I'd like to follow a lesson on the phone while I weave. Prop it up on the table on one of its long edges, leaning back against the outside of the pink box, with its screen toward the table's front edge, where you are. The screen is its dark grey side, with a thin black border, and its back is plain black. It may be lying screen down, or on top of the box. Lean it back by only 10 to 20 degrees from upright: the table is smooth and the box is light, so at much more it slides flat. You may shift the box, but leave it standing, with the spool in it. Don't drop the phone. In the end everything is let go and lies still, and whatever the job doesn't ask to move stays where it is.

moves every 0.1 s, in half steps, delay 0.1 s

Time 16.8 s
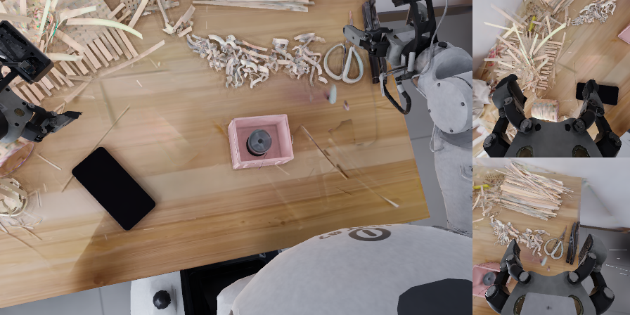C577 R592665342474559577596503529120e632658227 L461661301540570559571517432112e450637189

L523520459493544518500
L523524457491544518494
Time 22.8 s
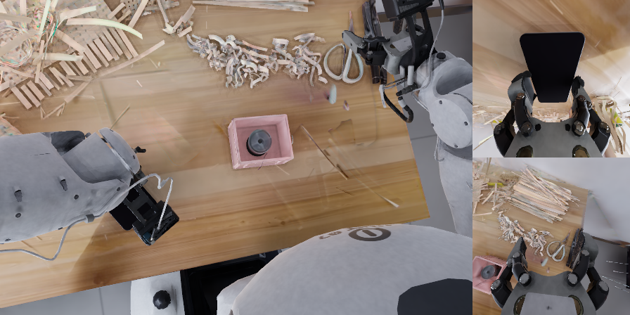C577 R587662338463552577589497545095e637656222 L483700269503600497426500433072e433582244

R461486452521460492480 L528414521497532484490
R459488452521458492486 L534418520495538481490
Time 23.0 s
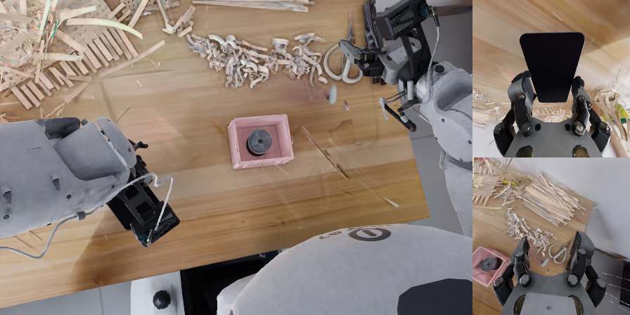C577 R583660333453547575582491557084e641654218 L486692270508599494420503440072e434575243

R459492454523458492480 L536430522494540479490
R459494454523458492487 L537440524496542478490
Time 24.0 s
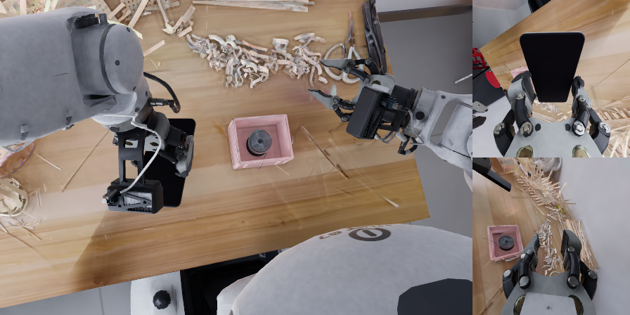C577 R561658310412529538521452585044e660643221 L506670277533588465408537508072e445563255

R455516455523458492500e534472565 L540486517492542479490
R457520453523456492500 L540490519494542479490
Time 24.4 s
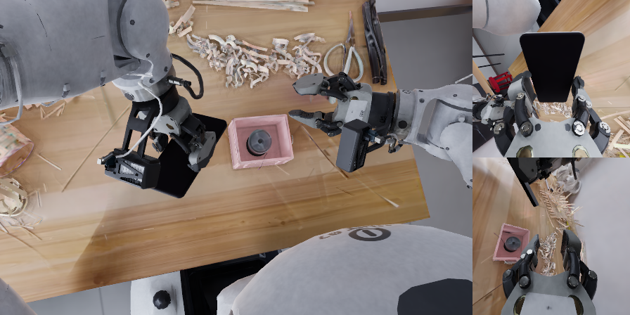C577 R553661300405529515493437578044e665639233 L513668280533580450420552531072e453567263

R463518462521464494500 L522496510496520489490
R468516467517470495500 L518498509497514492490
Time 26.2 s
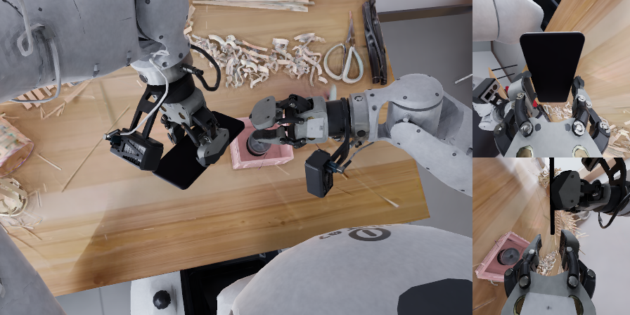C577 R538669291405532493470425559035e658642246 L517667282531577444430559541072e458571267

R475508498
R475508498500502502500
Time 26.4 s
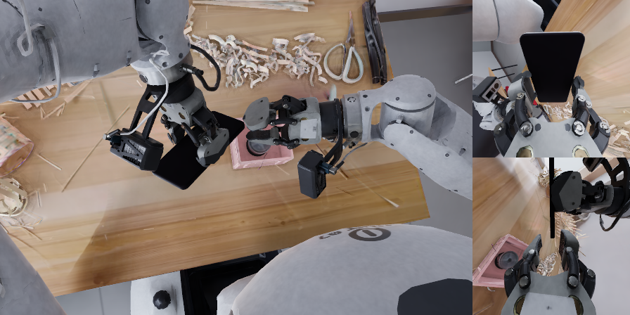C577 R536669291405532493470425559035e657643246 L517667282531577444430559541072e458571267

R480504500
R484504499
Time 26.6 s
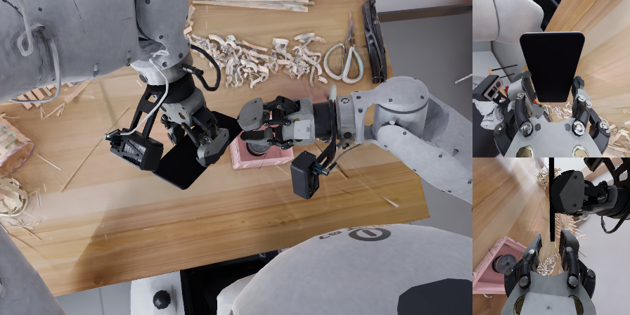C577 R534670291405531494471425559035e655645246 L517667282531577444430559541072e458571267

R489504498
R489502498
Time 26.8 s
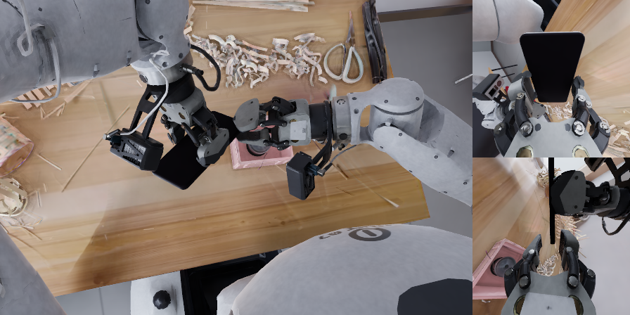C577 R532670291405531494471425559035e654645246 L517667282531577444430559541072e458571267

R488502500
R486502499
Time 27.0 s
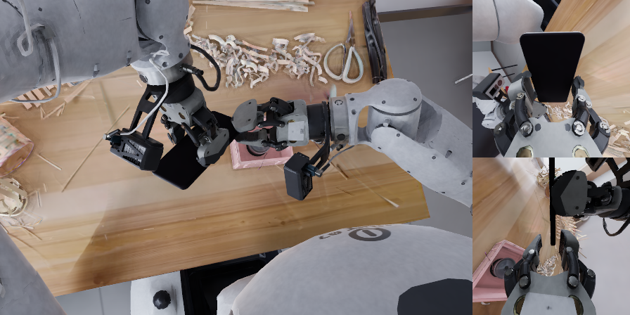C577 R531671291405531494472424559035e654646246 L517667282531577444430559541072e458571267

R490502500
R494502499500500500465
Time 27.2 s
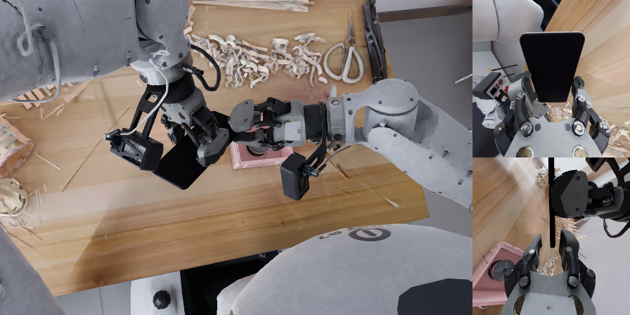C577 R530671291405531494472424559035e653646246 L517667282531577444430559541072e458571267

R498502500500500500465
R498500500500500500478
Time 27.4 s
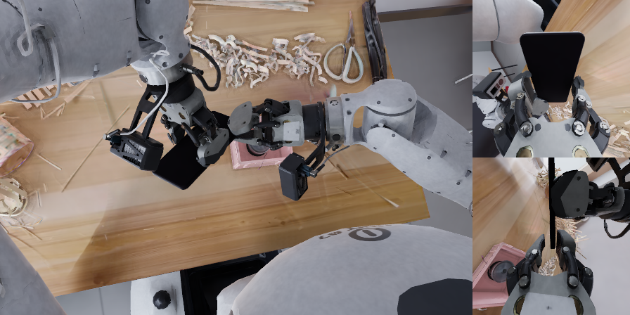C577 R530671291405531494472424559016e653646246 L517667282531577444430559541071e458571267

R498500500500500500491 L500500500500500500460
R498500500500500500491 L500500500500500500460
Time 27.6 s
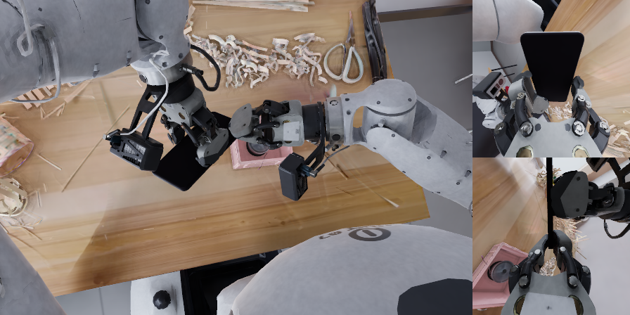C577 R530671291405531494472424559010e653646246 L517667282531577444430558541070e458571267

R498500500500500500491 L500500500500500500460
hold
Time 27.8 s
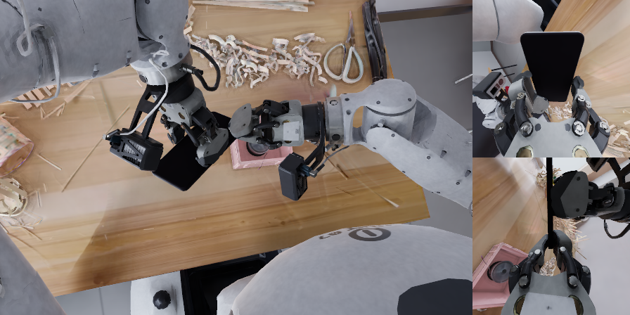C577 R530671291405531494472424559010e652646247 L517667282531577444430558541070e458571267

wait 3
L500500500500500500535
L500500500500500500535
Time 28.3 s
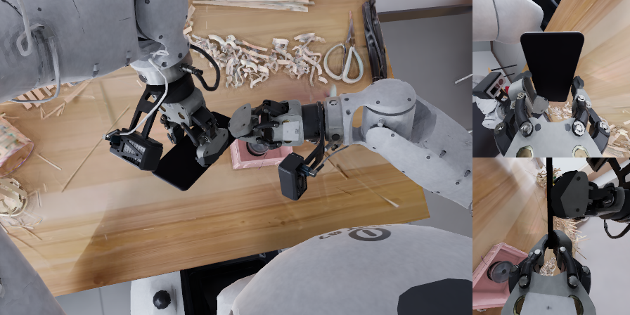C577 R530671291405531494471424559010e652646247 L517667282531577444430558540072e458571267

L500502500500500500530
R500496498 L498502500500500500511
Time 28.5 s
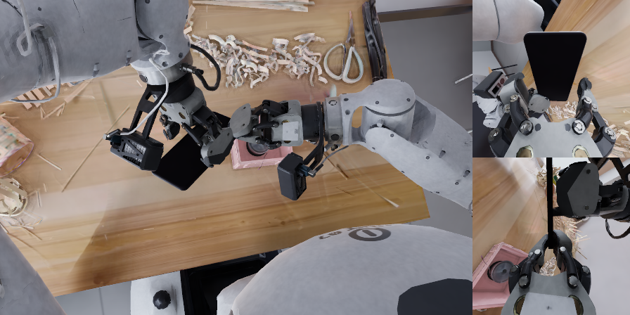C577 R530672291405532494471425559009e652647247 L517667282532577444430559540103e458571267

R500496498
hold
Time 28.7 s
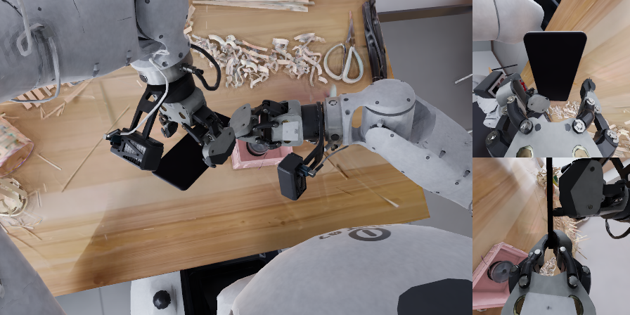C577 R530671291405531494471424559009e652647247 L517667282532577444430559541104e458571267

hold
L495492507
L492484512
R506498499498502498491 L488470522498496500500
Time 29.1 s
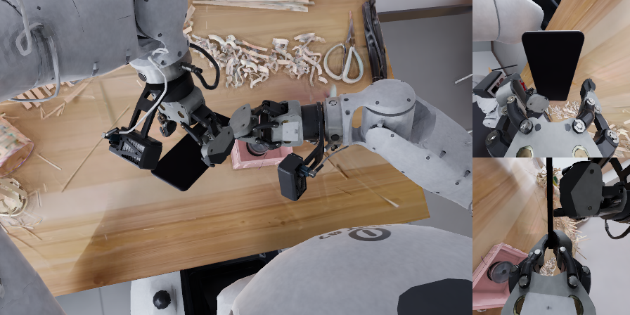C577 R530671291405531494471424559009e652646246 L516666283531576444430559540104e458571267

R510498498493502495491 L485460529496492501500
R521498494486506488491 L483458531494482501500
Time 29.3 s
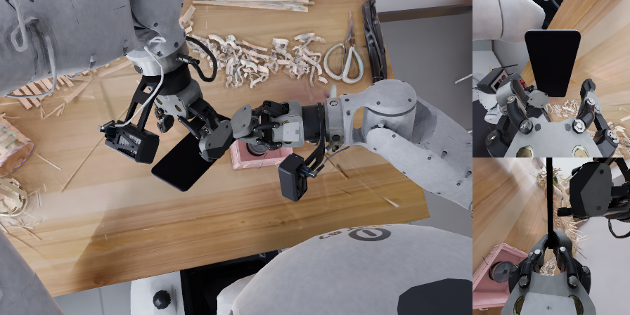C577 R530671290405532494471426560009e653646246 L515663284532576443429559538104e458570267

R531494492481510485491 L483460529492474501500
R544490486476514480491 L485470519486466502500e488482488
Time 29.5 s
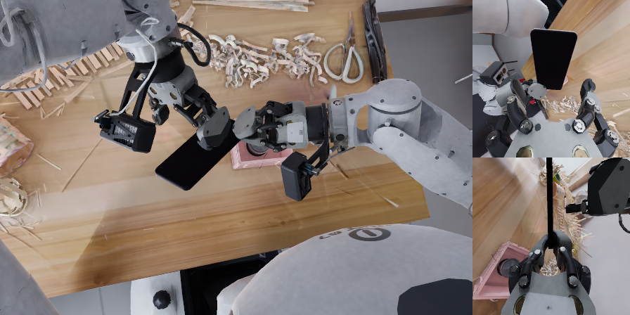C577 R533671289407536494469431566009e654646245 L514659287536574443426560531104e457569266

R552492485469518475491e532480486 L490480512484458503500e485484486
R556492482467518473491e531478490 L487490506483456505500
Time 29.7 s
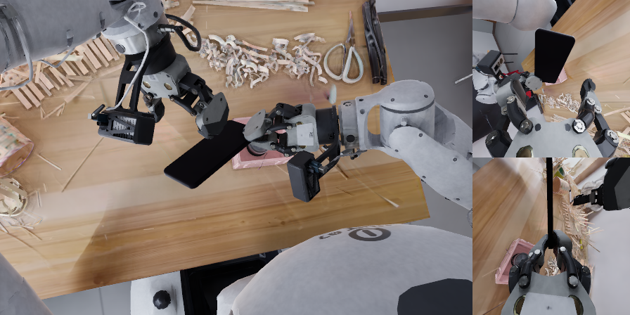C577 R537670288410543495468441574009e656645242 L513656289543571445423561518104e455568265

R560498481466516469491 L488490502481454505500
R558500482466518471491 L492492499480454503500
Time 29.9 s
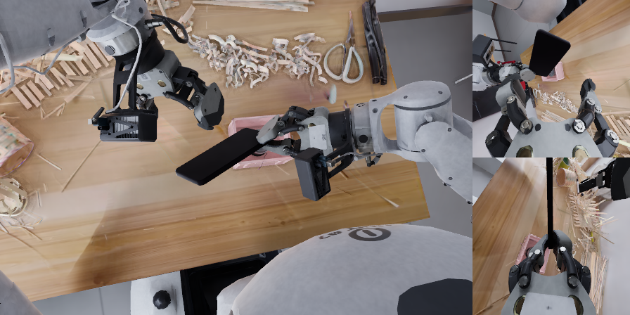C577 R544669285415552495467455583009e659643241 L512655290551568448420560501104e453567263

R556502482467518473491e540458521 L492492499480456503500
R560508481466518471491e559434544 L492494499480456503500
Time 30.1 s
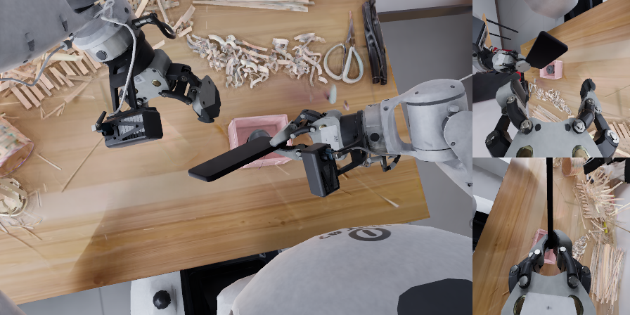C577 R550669282420560492471473592009e662640242 L511654290560565453421558479104e449567259

R564516483466516467491 L492494501480454503500
R562520481466516467491 L492498499480454502500
